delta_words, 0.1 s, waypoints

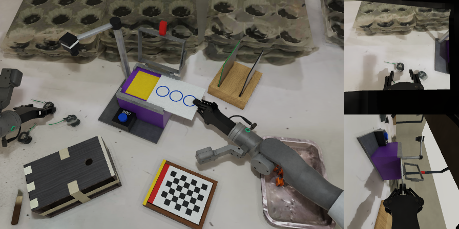R 71 639 416, -72 1 69, 0 -100 1, 4. L -417 678 422, 5 70 71, 100 0 -7, 57. Camera 752, 0 86 51, 100 0 0

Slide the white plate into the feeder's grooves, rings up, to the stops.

R left 37 down 1 away 16 ccw 1 tipleft 1 close 4 L right 0 tipaway 0 open 1
